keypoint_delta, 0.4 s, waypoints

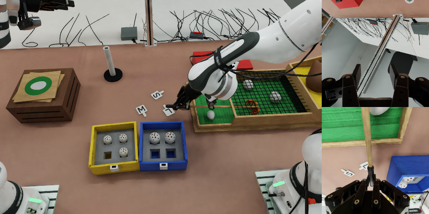R 67 779 588, -52 85 -2, -1 -2 -100, 17. L -357 396 788, 64 45 62, -76 46 46, 50. Camera 869, 0 80 60, 100 0 0

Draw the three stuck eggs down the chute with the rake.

R580493522505501497502502530 L500500500503498498496502502
